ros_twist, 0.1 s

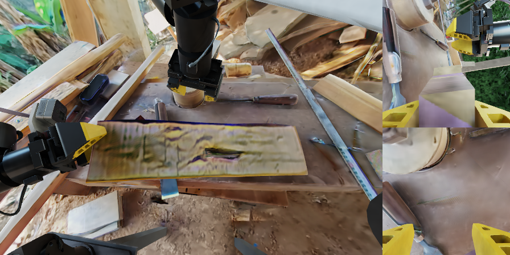R 367 33 125, 13 5 -99, -17 -98 -7, 52. L 227 199 145, 61 -77 -18, -10 -30 95, 40. Camera 117 -6 404, 48 11 -87, 12 -99 -6

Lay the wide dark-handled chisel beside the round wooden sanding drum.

right_twist: {linear: {x: -0.017, y: 0.085, z: -0.031}, angular: {x: -0.05, y: -0.04, z: 0.35}}
right_gripper: {position: 0.052}
left_twist: {linear: {x: -0.001, y: 0.000, z: -0.005}, angular: {x: 0.00, y: 0.00, z: 0.00}}
left_gripper: {position: 0.000}
